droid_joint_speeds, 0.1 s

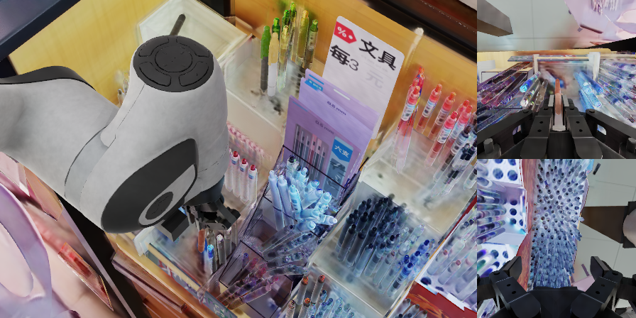R joints 0 -40 -1 -154 0 112 46, 324 -236 294, -3 2 -100, -100 3 4, 85. L joints -15 -18 11 -160 5 142 136, 367 194 157, 0 0 -100, 17 98 0, 8. Camera 115 -21 914, 41 25 -88, 50 -86 -1

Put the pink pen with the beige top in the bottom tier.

[0.00, 0.00, 0.00, 0.00, 0.00, 0.00, 0.00, 0.00, 0.00, 0.00, -0.01, 0.00, 0.01, -0.01, -0.02, 0.97]
